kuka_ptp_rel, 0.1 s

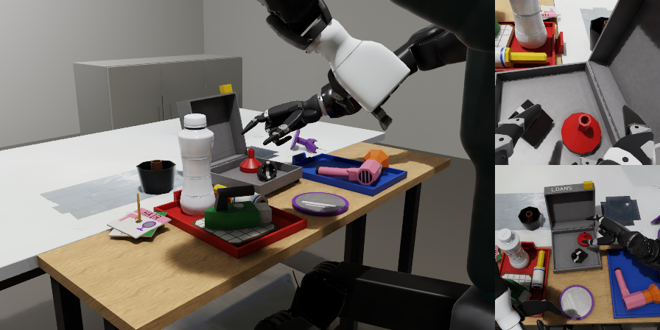R joints -73 -34 93 13 57 7 -22, 545 -5 95, 16 83 -54, 99 -14 8, 74, tips 22 51 204, 19 141 200, 3 69 135, -20 76 137, -43 84 138. L joints -115 49 -123 -34 112 5 45, 229 60 198, 24 -63 -74, -95 1 -32, 59, tips 5 75 186, 9 154 181, 20 97 133, 42 104 129, 65 111 125. Camera -164 746 349, 67 -68 -29, -72 -70 0

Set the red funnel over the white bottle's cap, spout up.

R: PTP_REL {A1 0.21, A2 -0.06, A3 -0.02, A4 0.13, A5 -0.11, A6 -0.23, A7 -0.38}
R: GRIP(80.6)
L: GRIP(62.2)
